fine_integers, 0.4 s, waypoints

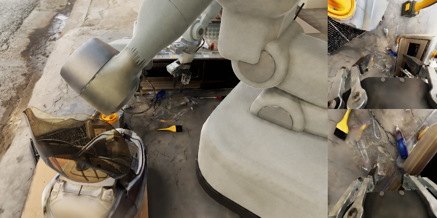R 317 -115 80, 12 11 -99, 95 -28 9, 46. L 369 103 170, 31 -39 -86, 54 -68 50, 89. Camera -210 729 795, 45 -62 -65, -81 -58 0
31746,-11450,7963,-24937,-18708,-2575,4621,36855,10291,16999,24861,8705,2359,8938

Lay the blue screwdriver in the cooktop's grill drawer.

38418,-7320,7887,-22618,-22246,-2482,4672,36791,10350,17028,24861,8702,2353,9023
